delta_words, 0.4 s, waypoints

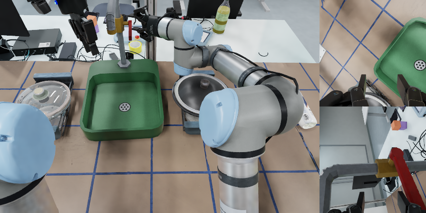R -99 476 820, -74 25 63, 20 97 -15, 50. L -198 406 534, 23 93 -28, -59 36 72, 46. Camera 869, 2 79 62, 100 -3 0

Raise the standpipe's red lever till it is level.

R right 68 up 8 near 7 tipaway 0 open 1 L right 0 open 1
